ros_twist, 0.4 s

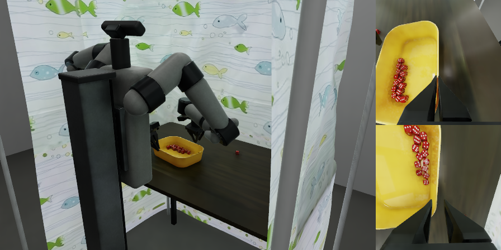R 403 10 84, 21 15 -97, 98 -4 20, 25. L 251 124 55, 5 -69 -73, -98 11 -18, 3. Camera -593 -760 616, 72 60 -34, 64 -77 0

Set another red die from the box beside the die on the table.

right_twist: {linear: {x: -0.056, y: 0.074, z: -0.077}, angular: {x: -0.01, y: 0.00, z: 0.03}}
right_gripper: {position: 0.026}
left_twist: {linear: {x: 0.000, y: 0.000, z: 0.000}, angular: {x: 0.00, y: 0.00, z: 0.00}}
left_gripper: {position: 0.000}
